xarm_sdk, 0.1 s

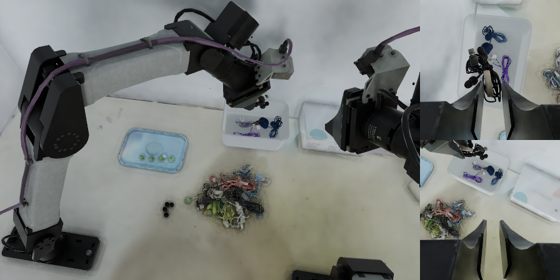R 246 -231 257, 73 43 -53, 48 -88 -5, 16. L 367 -80 148, 20 -65 -74, -98 -17 -12, 23. Camera -107 -58 715, 53 8 -85, 16 -99 0
right.set_servo_cartesian([245.8, -231.2, 256.9, -174.2, -57.7, 23.5])
right.set_gripper_position(160)
left.set_servo_cartesian([367.5, -80.1, 148.2, -170.6, -41.8, -86.7])
left.set_gripper_position(224)

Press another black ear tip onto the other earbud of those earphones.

left.set_servo_cartesian([369.8, -79.1, 143.1, -170.5, -40.2, -85.8])
left.set_gripper_position(120)
